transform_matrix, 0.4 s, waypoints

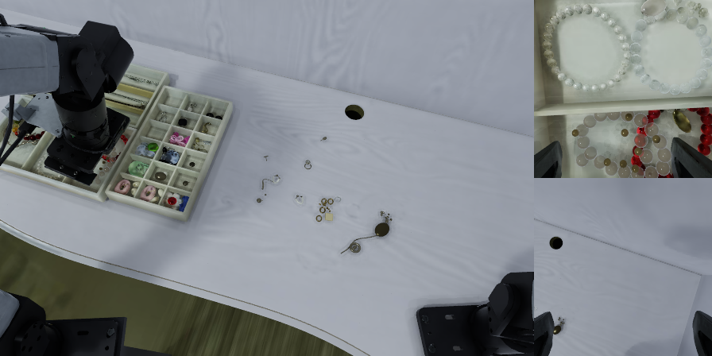R 276 -359 306, 46 -2 -89, 0 -100 2, 98. L 285 279 29, 8 27 -96, 94 -35 -2, 77. Camera -34 27 567, 46 -5 -89, -4 -100 3
right matrix: 0.890 0.005 0.457 0.276 0.013 -1.000 -0.015 -0.359 0.457 0.020 -0.889 0.306; gripper: 0.098
left matrix: 0.343 0.936 0.078 0.285 0.896 -0.351 0.272 0.279 0.282 -0.023 -0.959 0.029; gripper: 0.077

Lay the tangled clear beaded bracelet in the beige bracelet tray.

right matrix: 0.889 0.005 0.457 0.276 0.014 -1.000 -0.015 -0.358 0.457 0.020 -0.889 0.306
left matrix: 0.570 0.793 0.212 0.286 0.752 -0.609 0.255 0.288 0.331 0.014 -0.943 0.116
